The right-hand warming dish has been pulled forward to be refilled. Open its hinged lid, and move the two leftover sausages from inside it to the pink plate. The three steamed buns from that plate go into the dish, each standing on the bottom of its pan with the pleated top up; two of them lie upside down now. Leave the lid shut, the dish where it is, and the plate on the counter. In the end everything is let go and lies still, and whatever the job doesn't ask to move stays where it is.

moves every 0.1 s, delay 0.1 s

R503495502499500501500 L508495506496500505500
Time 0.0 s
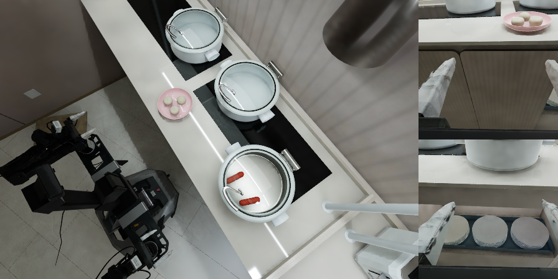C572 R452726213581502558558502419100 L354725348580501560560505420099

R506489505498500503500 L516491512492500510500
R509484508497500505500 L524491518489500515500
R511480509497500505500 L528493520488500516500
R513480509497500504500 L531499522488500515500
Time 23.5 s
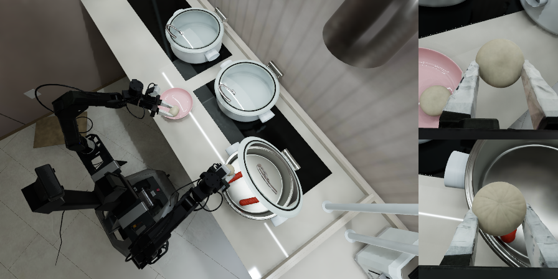C572 R525715282567552553563497423043 L459717353591537482494467406042

R534510481501510500490 L508486480495498490500
R535508481501509499490 L508487480495498491500
R535509482501509499490 L508487481495498491500
R535510483501510500490 L509487480496499490500
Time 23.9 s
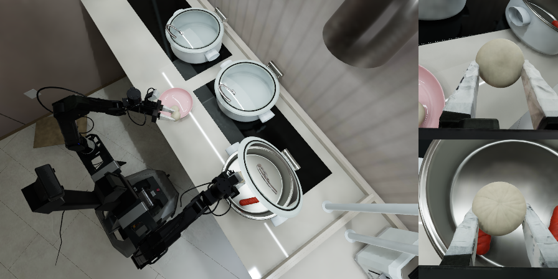C572 R537720275572553545554498416043 L463713345596524483494460408042

R535512484500510501490 L509490481495498491500
R534513485500509502490 L509492481495498491500
R534515485500508503490 L509492480495498491500
R534515485499508503490 L510492480495498491500
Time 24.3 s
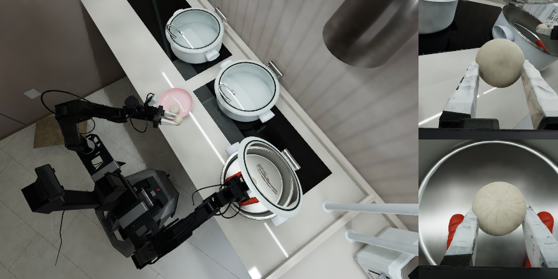C572 R550725270576554536544499410043 L466708338598510485491455411042

R534516485499508503490 L510492480495499492500
R532515486499508504490 L509492481495499492500
R521509490499506503490 L505495489497499494500
R518507492499504502490 L504496490497499495500
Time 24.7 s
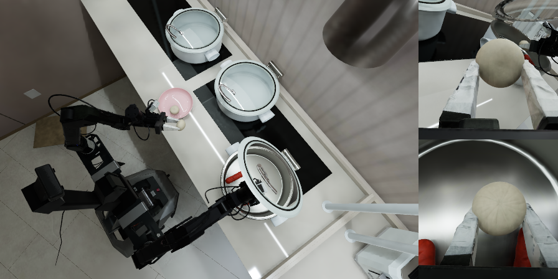C572 R561732265575559528535499406043 L470705331599499487488450414042

R517507493500504502490 L505495491497498495500
R519507492500504502490 L505494489497499495500
R515509493499504502490 L504496491498500496500
R511507496 L503496495498500497500
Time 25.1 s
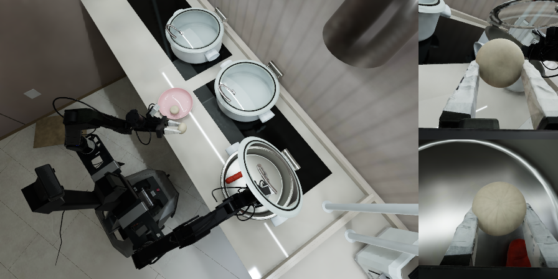C572 R567735262574562524532499405043 L472705327599493489487447416042

R508505497500502501490 L502495496499499497500
R507504496 L501494496499499497500
R508502496 L501495496
R507505496 L502495497499500498500
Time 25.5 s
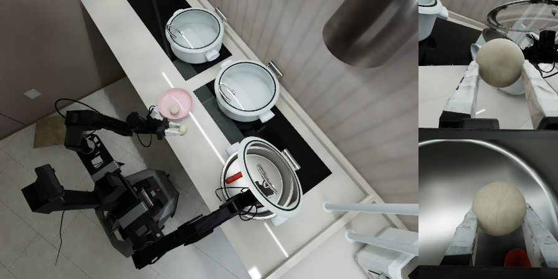C572 R569738262574564523530499405043 L472704326599491490487446417042

R506506497500502501490 L502495498499500497500
R505505497 L501495498499500497500
R504501498 L500496499
R502499498 L500496499
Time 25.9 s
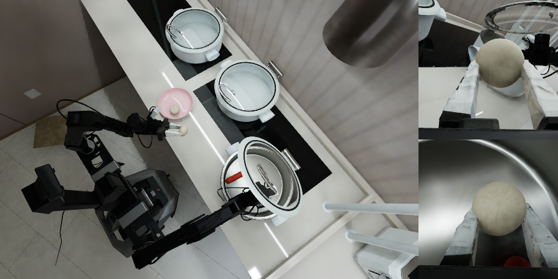C572 R571740261573565522529499404043 L473704325599489490486445418042

R502498498 L500496500
R502497498 L500496500
R502497498 L500496501
L500496501
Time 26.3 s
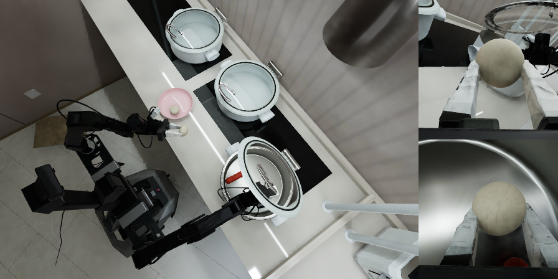C572 R571739261574564522529499404043 L473704325599489490486445418042

L499497501
L499498501
hold
hold
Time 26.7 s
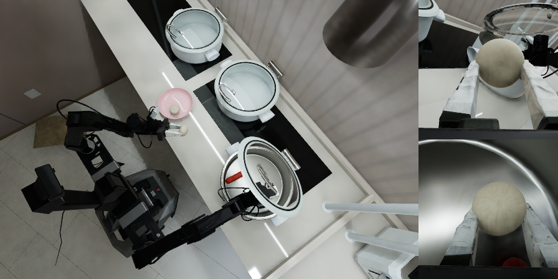C572 R571740261573564521528499404043 L473703325599488490485445418042

hold
hold
hold
R500500500500500500523
R500500500500500500523
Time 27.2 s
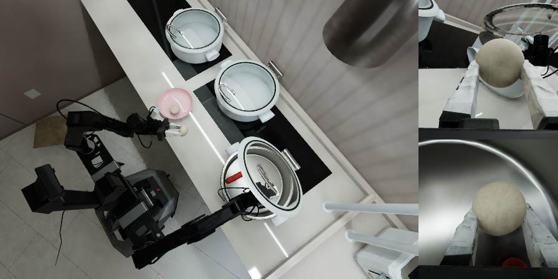C572 R572739261574564521528500404047 L473703325599488490485445418042

R500501500500500500515
hold
hold
hold
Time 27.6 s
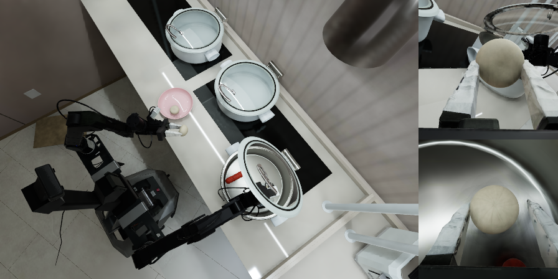C572 R572739261574564522528500404065 L473703325599488490485445418042

hold
R491492500
R483483500501500501500
R474475502503499501500
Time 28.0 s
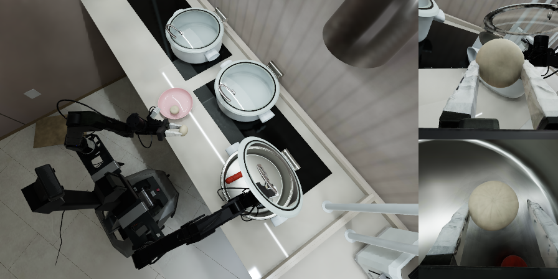C572 R570739260573565521528500404065 L473703325599488490485445418042

R469474505505499501500
R464479508506498503508
R462484508506498505508
R463485508506498506500
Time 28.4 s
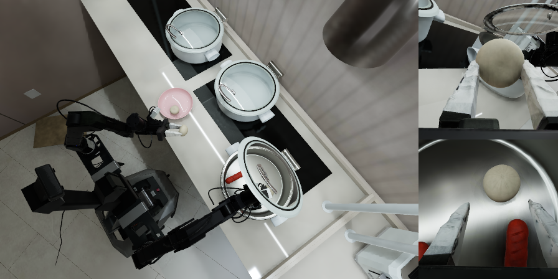C572 R559730260572565525527507404070 L473703325599488490485445418042

R463484509507498506500
R463484509507498507500
R462484510507498509500
R463484511508498510500
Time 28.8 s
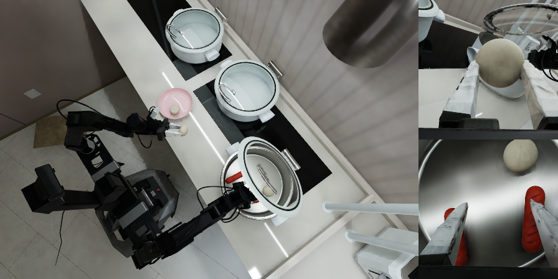C572 R546725263565569532526520405072 L473703325599488490485445418042

R463484511509497510500
R463484511509497511500
R463485512509498512500
R464485514510497513500
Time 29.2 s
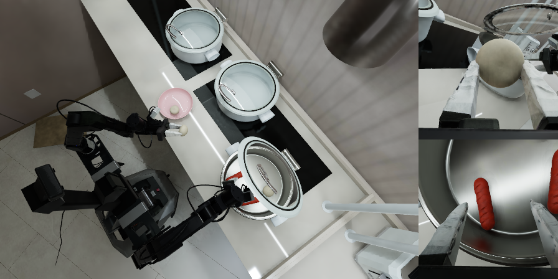C572 R532720267553573542523536409072 L473703325599488490485445418042

R465483515511497514500
R467482515510497515500
R467482517510497515500
R468483519511497515500
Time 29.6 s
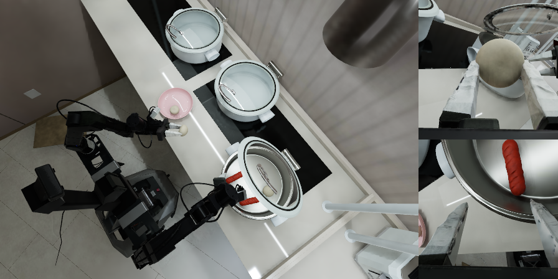C572 R519714272536576554515553416072 L473703325599488490485445418042

R468486519510496516500
R470487519510496517500
R472488521510496517500
R473491521509496517500
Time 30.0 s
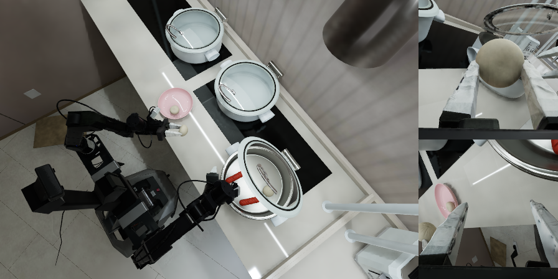C572 R507708279516572567503568426072 L473703325599488490485445418042

R473491522509496517500
R474492523509496518500
R474492524508496518500
R475494524508496517500
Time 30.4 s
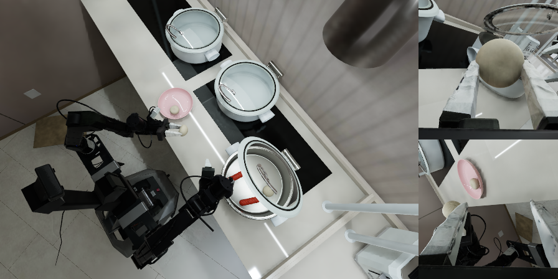C572 R497704287496564577487576436072 L473703325599488490485445418042

R475493525508495517500
R475494527508495518500
R475496529508495518500
R475497530508495517500
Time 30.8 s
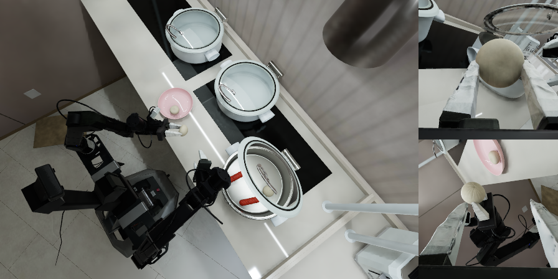C572 R488701297477551583469577444072 L473703325599488490485445418042

R475499529507495517500
R483500519504496510500
R486501516503497507500
R487500517504497508500
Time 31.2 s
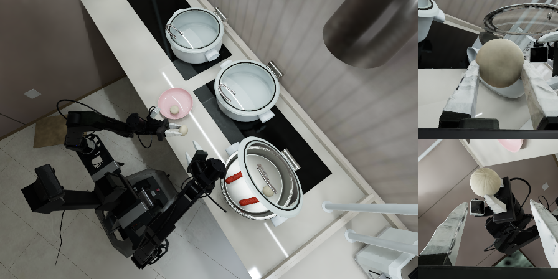C572 R481700306465538586457575450072 L473703325599488490485445418042

R485501518504496508500
R487501514502497506500
R490503512501498504500
R491503510501498503500
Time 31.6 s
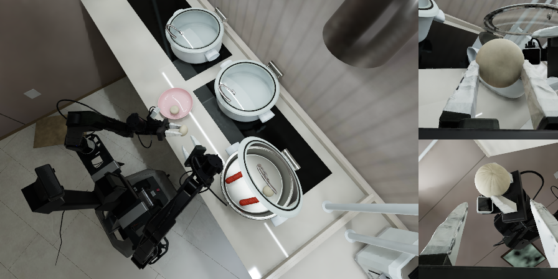C572 R478699312460531587451572452072 L473703325599488490485445418042

R492503509501498503500
R492503508501498503500
R492503508501498502500
R492502508501498502500
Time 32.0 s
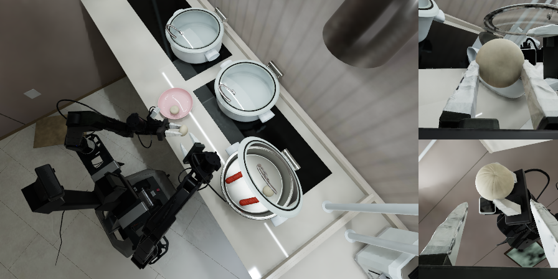C572 R476700315459528587449572453072 L473703325599488490485445418042

R493502507
R495502504
R496502502
R497502502
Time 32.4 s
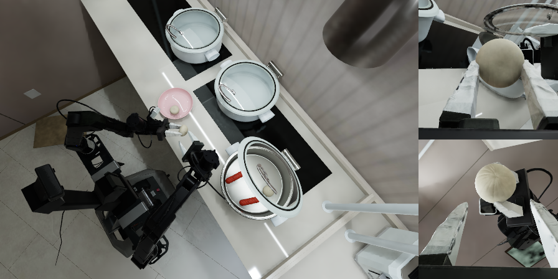C572 R475700316458527587448571453072 L473703325599488490485445418042

R497502502
R497502502
R497501501
hold
hold
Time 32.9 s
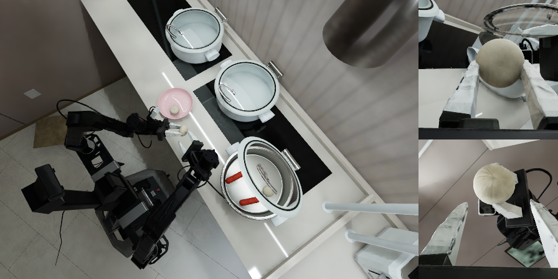C572 R475700317457527586448571452072 L473703325599488490485445418042

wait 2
R497501507
R494503514
R492506519
R492506521
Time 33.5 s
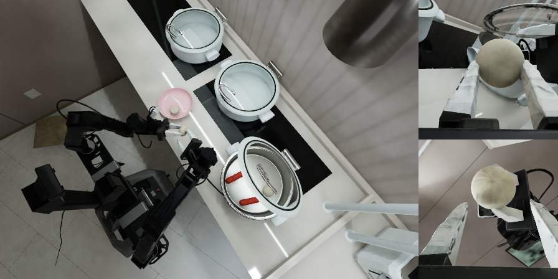C572 R473701320456526586448570452072 L473703325599488490485445418042

R493504520
R493504518
R497502510500500500463
R500500504500500500463
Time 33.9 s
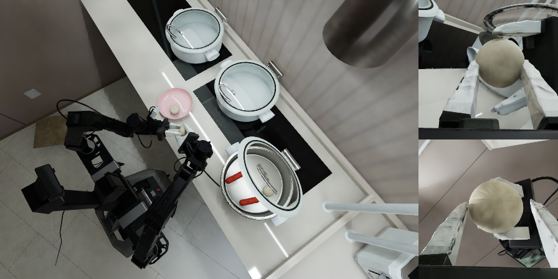C572 R470703327456527586448570451066 L473703325599488490485445418042

R502499501500501500476
R501499500500500500491
R501499500500500500492
R501500500500500500493
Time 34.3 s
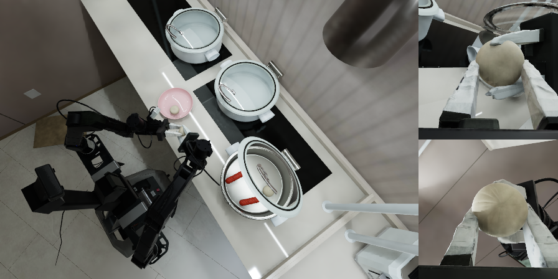C572 R470703328456527586448570452044 L473703324599489490485445418042

R501500499500500500493
L500500500500500500525
L500500500500500500525
L500500500500500500516
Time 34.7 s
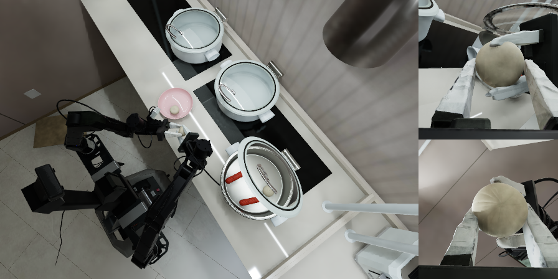C572 R470703328456527586448570451044 L473703325599488490485445418058

hold
hold
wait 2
R508499498500500499490 L493502500
R517498495500500497490 L485503501
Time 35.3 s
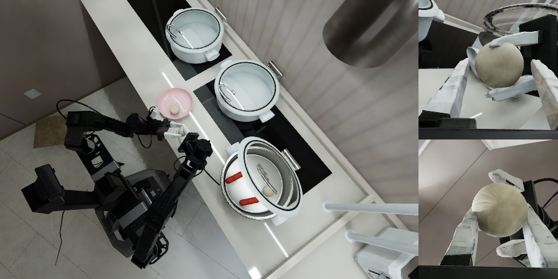C572 R470703327456527585448570451043 L473703325599488490485445418067

R524499485500501491490 L480503502
R525500475500502486490 L480503502
R524500471499502484490 L480504506500498503500
R523498469499502483490 L479506509501497506500
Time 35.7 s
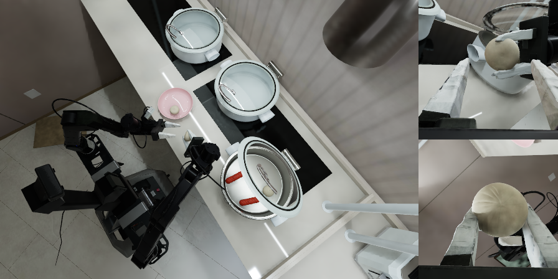C572 R477705321459534585459576450043 L466704325599488491485445418067

R524499470498502483490 L481507513501495509500
R525499470498502483490 L484508516501494511500
R526500471499503482490 L487508516502494512500
R527500472499503481490 L489508517502494512500
